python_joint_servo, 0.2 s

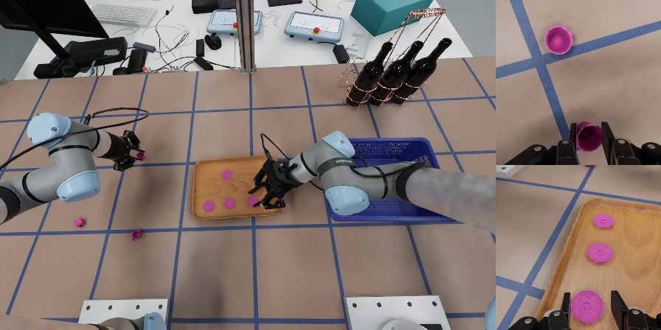R joints 95 -67 124 -136 -45 -109, 401 -8 35, -23 70 -68, 95 31 -1, 44. L joints -69 -108 -122 -25 80 -54, 571 401 50, 28 -9 -96, 92 -27 29, 28. Camera 225 -13 697, 41 3 -91, -2 -100 -5
right.servo_j([1.660, -1.165, 2.171, -2.374, -0.781, -1.899])
right.gripper.move(0.044)
left.servo_j([-1.201, -1.884, -2.137, -0.428, 1.397, -0.950])
left.gripper.move(0.028)

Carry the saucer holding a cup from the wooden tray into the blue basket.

right.servo_j([1.659, -1.165, 2.171, -2.373, -0.781, -1.899])
left.servo_j([-1.366, -1.853, -2.165, -0.441, 1.387, -0.891])
left.gripper.move(0.017)
